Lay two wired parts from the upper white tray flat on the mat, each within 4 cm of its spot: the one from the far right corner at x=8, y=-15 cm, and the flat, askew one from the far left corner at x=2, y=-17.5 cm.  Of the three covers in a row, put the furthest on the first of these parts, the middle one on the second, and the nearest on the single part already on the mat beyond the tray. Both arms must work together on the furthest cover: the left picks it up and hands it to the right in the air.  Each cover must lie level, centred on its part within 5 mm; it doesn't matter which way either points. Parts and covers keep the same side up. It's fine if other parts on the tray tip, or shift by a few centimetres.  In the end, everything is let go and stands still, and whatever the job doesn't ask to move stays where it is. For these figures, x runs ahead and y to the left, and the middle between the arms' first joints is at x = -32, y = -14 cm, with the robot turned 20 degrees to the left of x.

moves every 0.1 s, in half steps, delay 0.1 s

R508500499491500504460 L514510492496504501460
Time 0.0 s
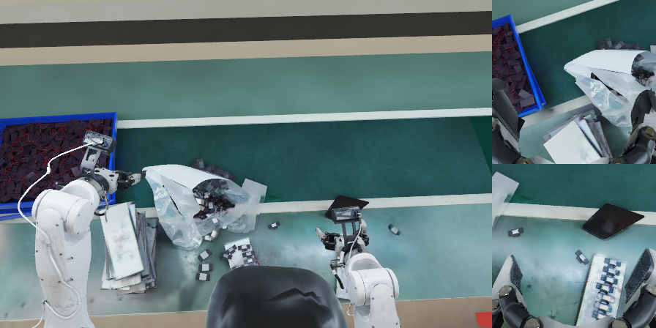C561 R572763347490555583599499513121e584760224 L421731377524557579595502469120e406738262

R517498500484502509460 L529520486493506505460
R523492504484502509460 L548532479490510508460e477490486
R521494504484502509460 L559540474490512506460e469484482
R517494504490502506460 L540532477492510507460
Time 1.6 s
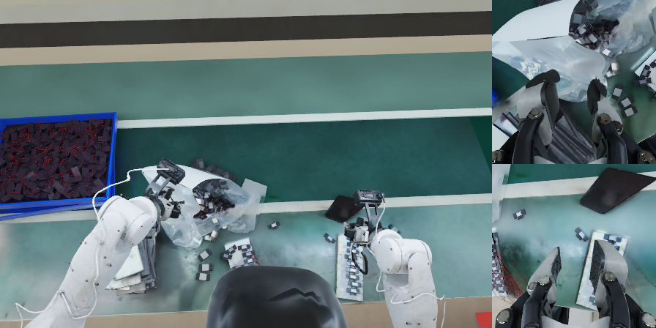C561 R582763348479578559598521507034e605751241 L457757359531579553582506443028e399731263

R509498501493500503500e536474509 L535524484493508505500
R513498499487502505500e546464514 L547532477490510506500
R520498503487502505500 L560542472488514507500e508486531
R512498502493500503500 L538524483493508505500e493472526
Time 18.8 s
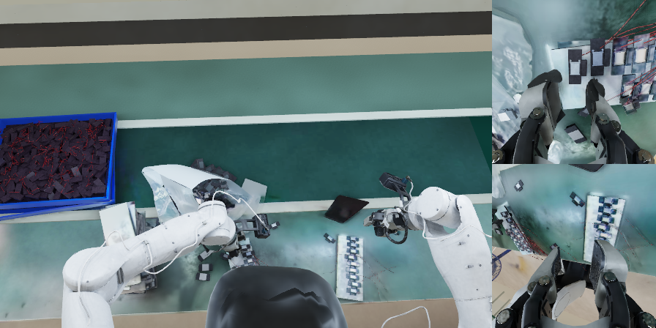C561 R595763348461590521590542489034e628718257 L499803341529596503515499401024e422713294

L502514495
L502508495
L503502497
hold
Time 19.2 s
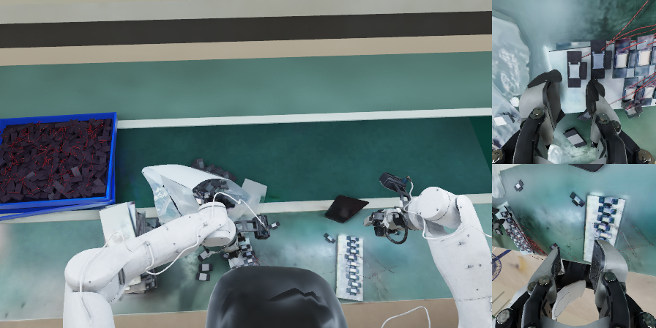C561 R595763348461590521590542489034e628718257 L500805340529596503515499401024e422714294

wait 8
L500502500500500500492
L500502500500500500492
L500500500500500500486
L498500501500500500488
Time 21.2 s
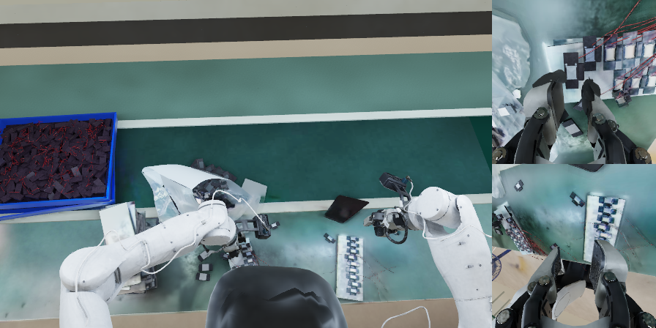C561 R595763348461590521590542489034e628718257 L500796339529596502514498401016e420711294

L503480507
L497496503
L499498503
L499498503
L499498503
L499496503
L499496503
hold
L499498503
L499498503
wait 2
L528492495
L557486486
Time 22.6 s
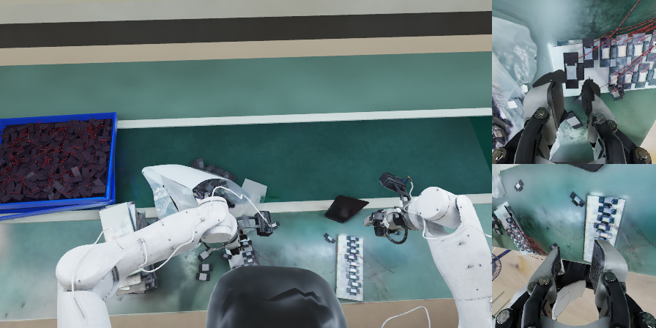C561 R595763348461590521590542489034e628718257 L501794340529596504515499401015e421710295

L550488484
L546496486500504500490
L558500483
L573500477
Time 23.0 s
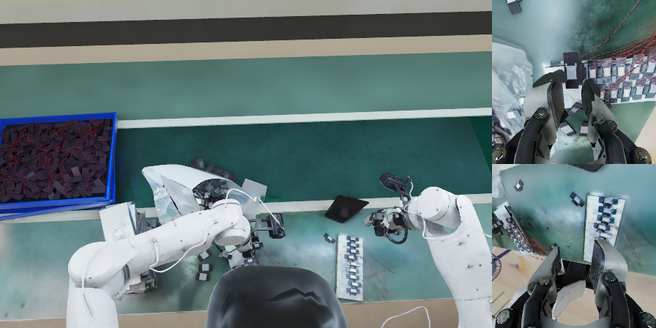C561 R595763348461590521590542489034e628718257 L513792336529596503514499401015e428711297

L569504479
L568506477498504501490
L570508476
L542506485e536516498
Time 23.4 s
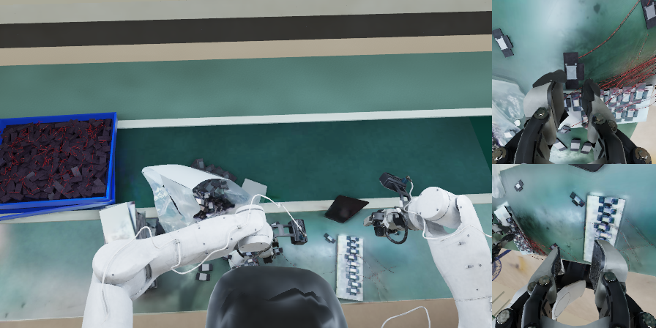C561 R595763348461590521590542489034e628718257 L527792332530596503512499401015e439712298

L541512484e536518494
L555516482
L569516474500504500490
L549532482
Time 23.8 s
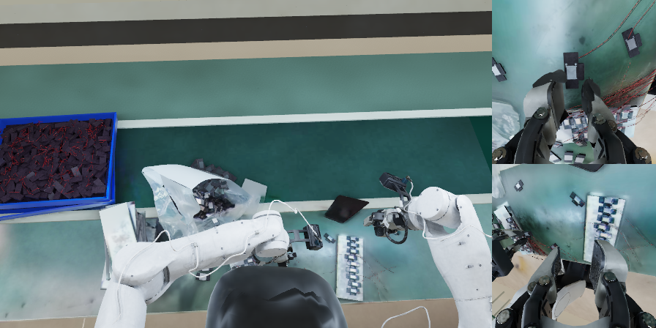C561 R595763348461590521590542489034e628718257 L538794329529596502511499401015e448715298

L530544488
L518544491
L512530493
L507526495498502501490
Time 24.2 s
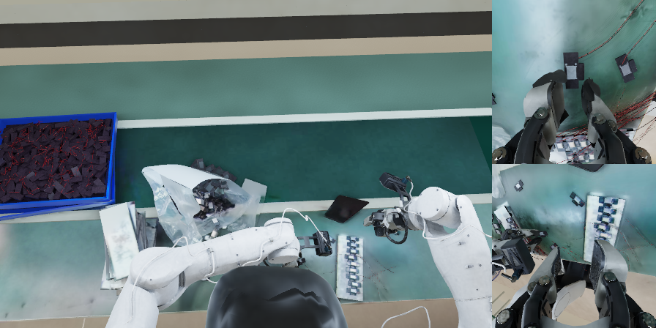C561 R595763348461590521590542489034e628718257 L542801328529596502511499401015e455718296

L501526497
L501524497
L500520496
L500518496
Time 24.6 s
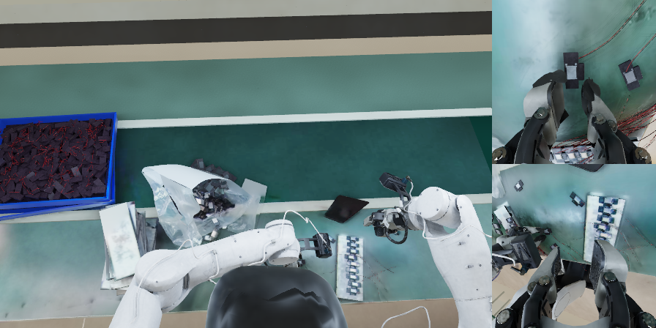C561 R595763348461590521590542489034e628718257 L542806328529596502510499401015e457719295

L501512497
L503512497
L503514497
L500516496
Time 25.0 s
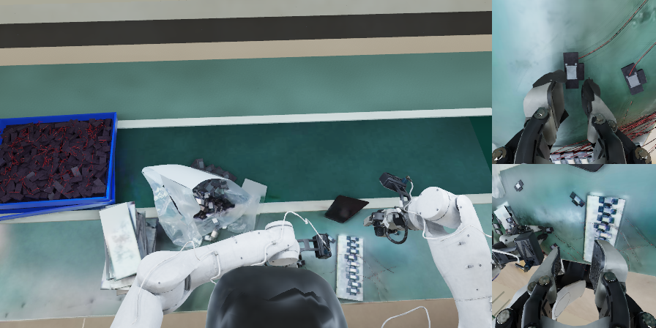C561 R595763348461590521590542489034e628718257 L543808328529596502510499401015e457720294

L500510496
L501504497
L503502497
L503502497
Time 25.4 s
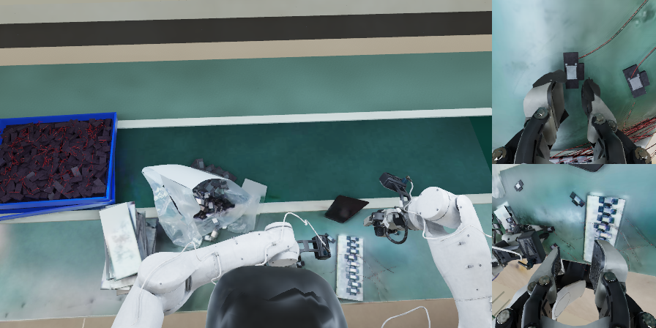C561 R595763348461590521590542489034e628718257 L543809328529596502510499401015e458720294

hold
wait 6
L500500500500502500514
L500500500500500500509
L498500501502500499506
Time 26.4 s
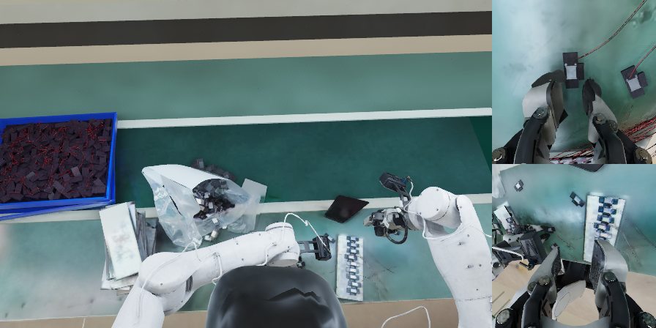C561 R595763348461590521590542489034e628718257 L543809327529596501510499400024e458720294

hold
hold
hold
R494504496496514506500 L499480503
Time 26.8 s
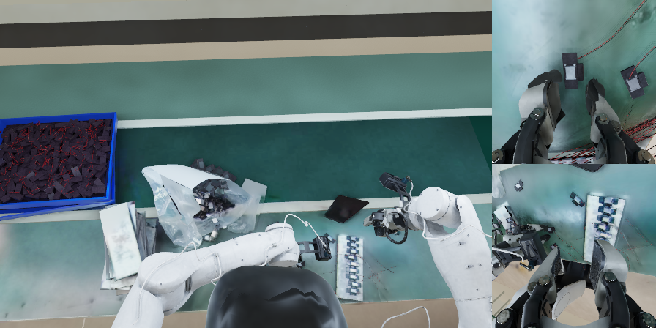C561 R595763348461590521590542489034e628718256 L543809327529596502509499400024e457720294

R489510494491526510500 L498462501500498500500
R490514491490526508500 L481446506500490496500
R490512491490526508500e511486485 L460442507501486493500
R493506494494518507500e513480490 L465462510503490497500
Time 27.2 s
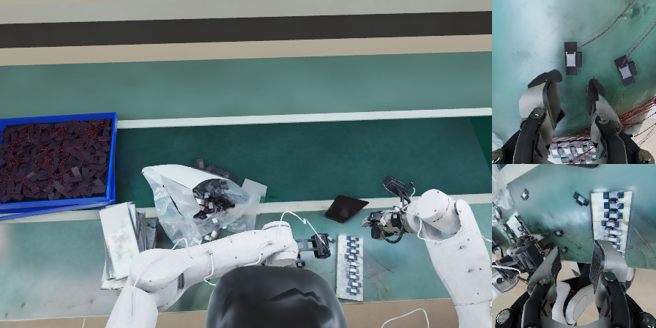C561 R593765346458588523583547469034e628718254 L538801328531595504515499401024e450718296

R500506494493514503500 L461480505503492497500
R494506496493516505500 L443490503502488495500
R490508496494518507500 L425494511502484495500
R493506494495510504500 L457496504500492496500
